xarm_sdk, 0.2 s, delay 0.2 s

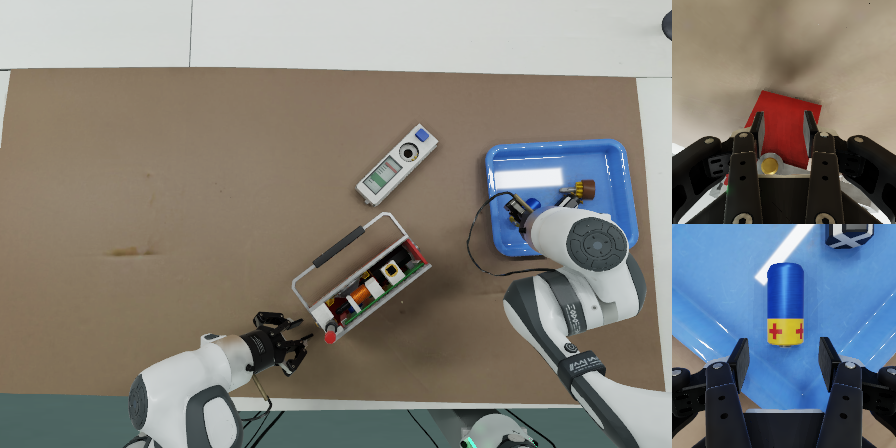R 540 -421 64, 22 -22 -95, -72 -69 -1, 55. L 298 65 67, 16 -60 -78, 75 59 -30, 37. Camera 440 -9 867, 11 1 -99, 1 -100 0
right.set_servo_cartesian([540.0, -421.0, 64.3, -179.4, -18.0, -46.2])
right.set_gripper_position(538)
left.set_servo_cartesian([298.5, 65.4, 66.6, -159.1, 32.9, 139.8])
left.set_gripper_position(355)

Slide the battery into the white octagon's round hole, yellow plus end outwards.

right.set_servo_cartesian([540.0, -421.0, 64.5, -179.4, -18.0, -46.1])
right.set_gripper_position(540)
left.set_servo_cartesian([299.5, 54.1, 59.8, -158.7, 33.2, 139.6])
left.set_gripper_position(354)
